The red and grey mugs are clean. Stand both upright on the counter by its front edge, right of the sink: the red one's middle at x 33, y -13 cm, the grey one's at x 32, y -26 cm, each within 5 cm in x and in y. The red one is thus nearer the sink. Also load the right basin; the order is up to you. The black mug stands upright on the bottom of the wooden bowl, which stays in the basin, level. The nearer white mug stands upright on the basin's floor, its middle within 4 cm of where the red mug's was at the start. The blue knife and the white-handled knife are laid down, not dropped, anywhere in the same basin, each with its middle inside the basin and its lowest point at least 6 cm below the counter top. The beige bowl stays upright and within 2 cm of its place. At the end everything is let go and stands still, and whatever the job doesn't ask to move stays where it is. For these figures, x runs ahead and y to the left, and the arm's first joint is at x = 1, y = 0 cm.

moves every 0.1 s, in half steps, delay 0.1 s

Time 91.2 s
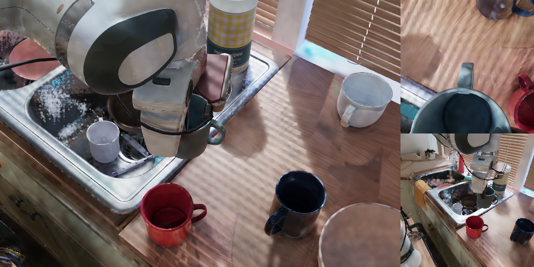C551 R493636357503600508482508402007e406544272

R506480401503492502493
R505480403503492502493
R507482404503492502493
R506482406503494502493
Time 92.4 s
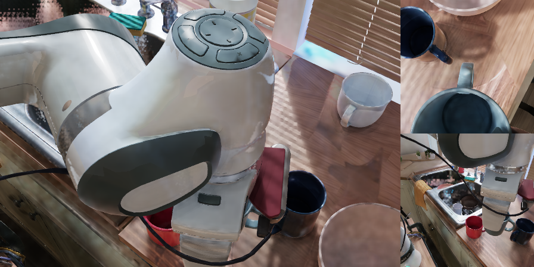C551 R506634316502600507482508402007e396549262

R504572453504494501493
R502588470503494500493
R500592483500494500493
R499574492500492500493
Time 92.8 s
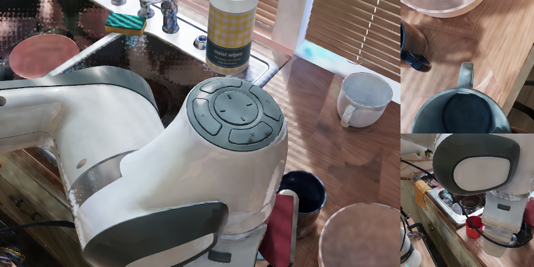C551 R508643307502600509482509402007e397549262

R497564498500492500493
R496554499500492500493
R496550499500494500493
R496542499
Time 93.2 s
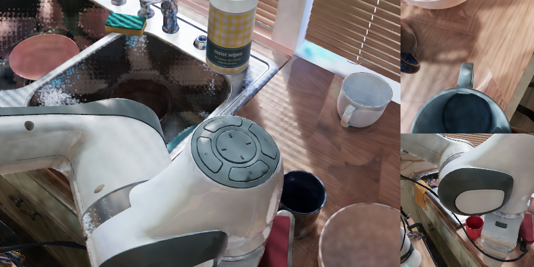C551 R508652307502600509482509402007e400548264

R494538501501494498493
R494532501501494498493
R493530503501494498493
R493528503503494500493
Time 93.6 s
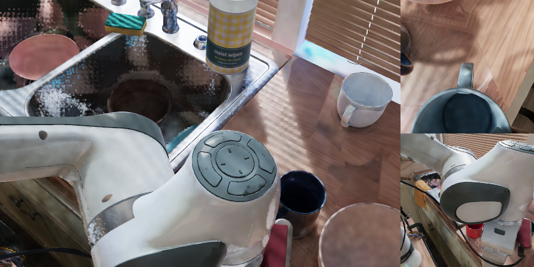C551 R509657306502600508482508402007e402547266

R493528503502494501493
R493528503502494501493
R494522505502494501493
R493518507503494500493
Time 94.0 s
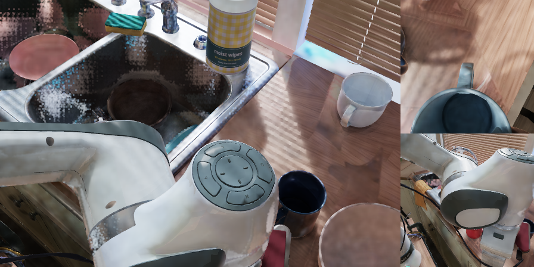C551 R509659306502600508482508402007e403546267

R493512507503494500493
R491508509503492500493
R493508507503494500493
R493508507503494500539
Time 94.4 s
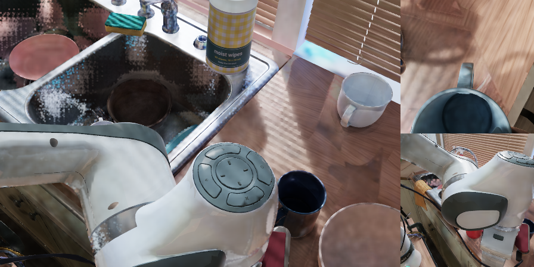C551 R509660306502600508482508402007e404546267

R493506507503494500539
R494506505502496501530
R492506504502498501511
R492504504
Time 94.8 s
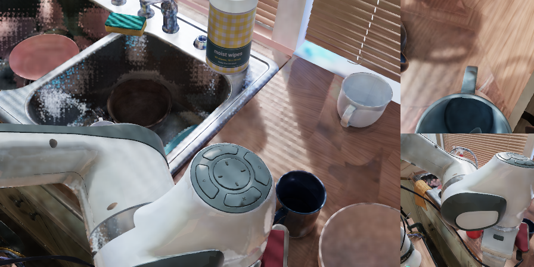C551 R509661306502600508485508401044e404546267

R495502504
R496500502
hold
hold
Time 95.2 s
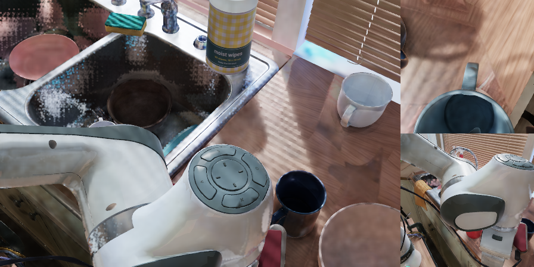C551 R508662306502600508485508401045e404546267

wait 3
R499464502
R500430500
R505400503500490500500
R510382507499484502500
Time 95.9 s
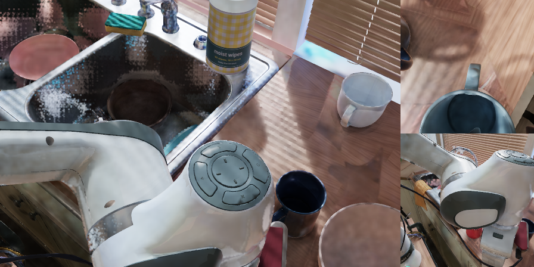C551 R508658307502600509486509401045e403546267

R520396514499470502500
R529420521499458502500
R535452530498450503500
R540474536497448505500
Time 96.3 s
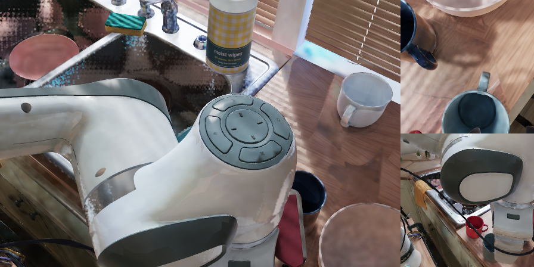C551 R511644309503599511501511401045e400548264

R546492535494448505500
R551502532491448506500
R555506529488448506500
R557506531488448506500
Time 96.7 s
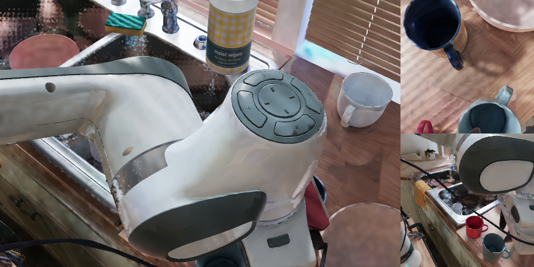C551 R516642315501599513528512405045e407547264

R558506529488448506500
R558504529489448505500
R558504529488448503500
R558502529488448503500
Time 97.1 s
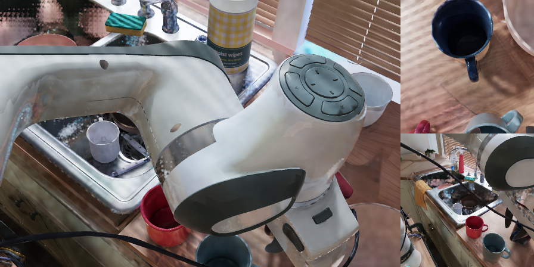C551 R523643320498599512552511416045e416545270

R558502529488448503500
R558500529488446503500
R558500529486446502500
R558500529487448501500
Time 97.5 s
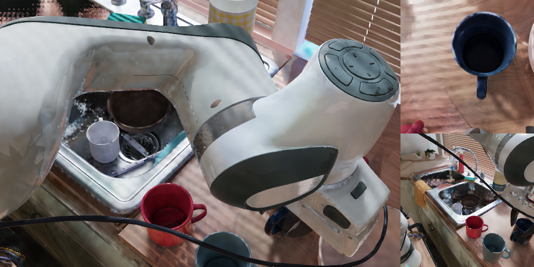C551 R529643325495599511573511433045e424544278

R558500529487448501500
R558500529487448501500
R559500527486448500500
R559498527486446500500
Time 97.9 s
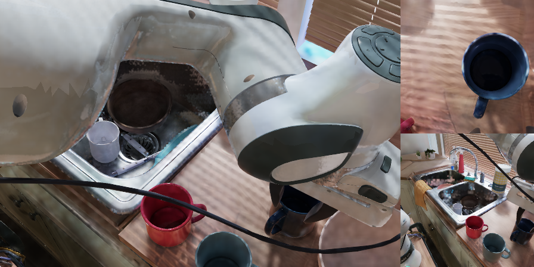C551 R536644330494599510589510455045e429543290

R560498530483446500500
R560498530483446500500
R560500530484448498500
R559502527486448500500
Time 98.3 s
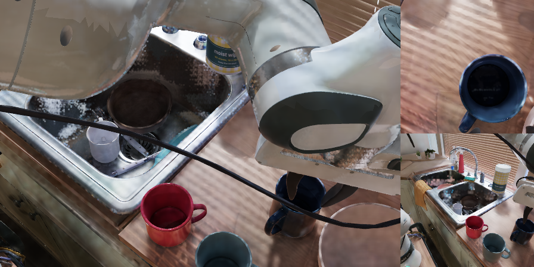C551 R543644335493599508598508481045e434545305

R556504525487448501500
R551504524487452501500
R542502520489462502500
R530510516490474503500
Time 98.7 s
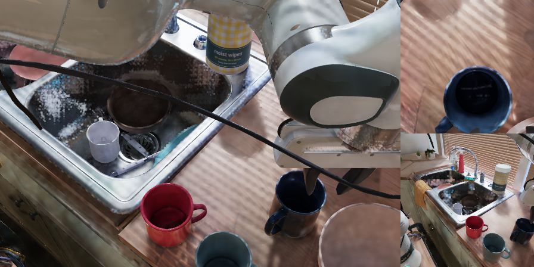C551 R549645339494600503600506506045e438548316

R521516512490482503500
R514520508492488504500
R513520506492490504500
R514520508493492503500
